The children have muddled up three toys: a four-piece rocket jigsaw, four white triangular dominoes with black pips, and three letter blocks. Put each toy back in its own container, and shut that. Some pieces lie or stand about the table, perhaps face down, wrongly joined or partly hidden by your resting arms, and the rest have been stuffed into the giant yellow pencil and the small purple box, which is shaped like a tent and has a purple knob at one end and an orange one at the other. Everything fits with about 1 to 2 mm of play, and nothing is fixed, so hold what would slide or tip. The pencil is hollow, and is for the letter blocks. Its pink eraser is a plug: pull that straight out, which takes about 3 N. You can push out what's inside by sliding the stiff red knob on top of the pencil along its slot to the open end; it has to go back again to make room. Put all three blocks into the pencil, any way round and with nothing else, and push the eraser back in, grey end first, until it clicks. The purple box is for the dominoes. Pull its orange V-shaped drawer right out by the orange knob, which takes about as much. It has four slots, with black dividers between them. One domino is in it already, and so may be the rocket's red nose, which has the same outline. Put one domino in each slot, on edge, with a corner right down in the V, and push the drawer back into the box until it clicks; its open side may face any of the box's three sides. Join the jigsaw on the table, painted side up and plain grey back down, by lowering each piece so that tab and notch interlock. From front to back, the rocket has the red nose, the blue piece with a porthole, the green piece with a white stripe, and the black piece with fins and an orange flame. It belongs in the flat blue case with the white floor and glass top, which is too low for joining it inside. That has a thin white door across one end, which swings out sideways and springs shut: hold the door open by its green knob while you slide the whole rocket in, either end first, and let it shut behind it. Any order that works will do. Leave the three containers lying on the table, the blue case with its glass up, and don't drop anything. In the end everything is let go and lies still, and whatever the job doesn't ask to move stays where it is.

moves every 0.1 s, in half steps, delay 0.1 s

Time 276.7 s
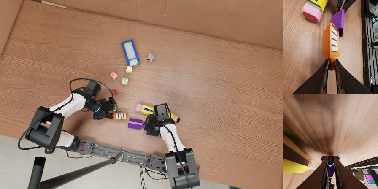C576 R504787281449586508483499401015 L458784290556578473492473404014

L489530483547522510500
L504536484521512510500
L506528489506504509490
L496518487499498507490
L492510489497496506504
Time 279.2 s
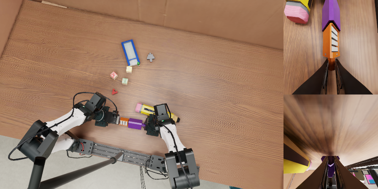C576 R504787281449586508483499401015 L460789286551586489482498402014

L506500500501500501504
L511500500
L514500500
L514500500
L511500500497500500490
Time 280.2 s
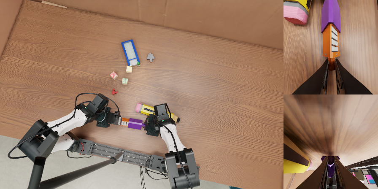C576 R504787281449586508483499401015 L461789285549587490482498402015

L506496503
L506496503499502499504
L506496503
L504496501500502497490
L504496501
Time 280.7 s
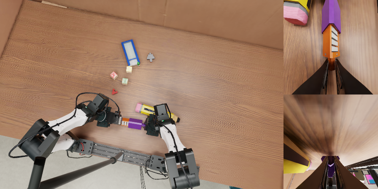C576 R504787281449586508483499401015 L462789285549586489482498402015

L501496501500500497504
hold
L501498501501500499490
hold
L501498501501500499504
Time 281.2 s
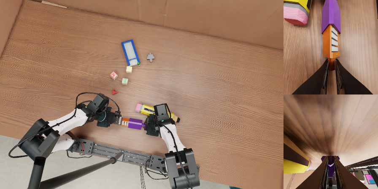C576 R504787281449586508483499401015 L462789285549586489482498402015

hold
L501498501500500500490
L518498499
L534498495501500499504
L548498492
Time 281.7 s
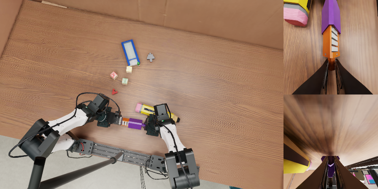C576 R504787281449586508483499401015 L463789285549586489481499402014

L551500489
L554498489494494500490
L554498489494494500490
L551498489497494500504
L548500492
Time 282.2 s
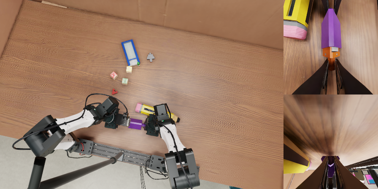C576 R504787281449586507484499401015 L473789283549586489481499402015

L534500495497496500490
L520500497
L510500499500496500504
L510498499
L510500499500498500490
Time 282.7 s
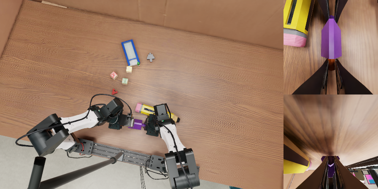C576 R504787280449586507483499401015 L477789283549586489482498402015

L510498499
L510498499500498500504
L510498499
R499498501500500500536 L504500501500498500540
R499500501500500500536 L499500501500500500540
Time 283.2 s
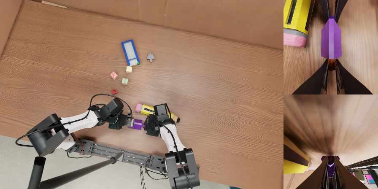C576 R504787280449586507483499401022 L477789283550586489482498402024

R500498503501500501520 L493504501500498503540
R500498503 L490506501501498504520
R501486507 L496494507501498504510
R500472511 L499480510
R503452514 L496462513
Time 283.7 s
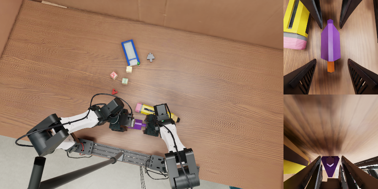C576 R505787280450586506483497401050 L478788282550585487481497402073

R504432524508498503500 L490450513504498501500
R508420528513498504500 L484446513506496500500
R511420528513498504500 L482446513506496500500
R522420526513500504500 L486450523506498503500
R532420524513500504500 L494454534506502503500
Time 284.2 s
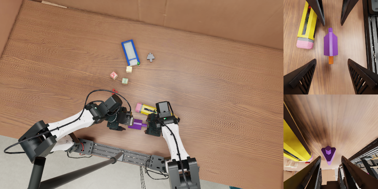C576 R507777279451587503483494402050 L476777283550585487481496402073

R572444533514506503500 L522474571507510504500
R607466540516508502500 L543496598506518506500
R630486540514508500500 L553526605503522509500
R636494538513504501500 L549538592503524509500
R628500536514502503500 L538548550503518506500
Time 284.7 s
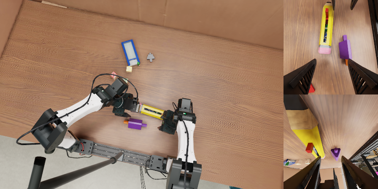C576 R527771283452587508470493405050 L485772300549586485474498403073

R620506536517500503500 L527556516503512506500
R568520531516494502500 L507548496501506507500
R521532527514492500500 L497534494500502508500
R497520520511492500500 L492524494500500508500
R491508503504496504500 L492524494499500507500
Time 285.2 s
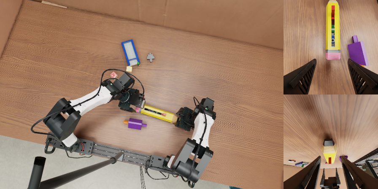C576 R544776288452587515467498406050 L490777305549586483468499405073

R489502497503498506500 L492524494499500507500
R490500499 L490524493500500508500
R490500499 L490522493500500508500
R492498500 L489518494499500507500
R493498501 L487516499499498507500
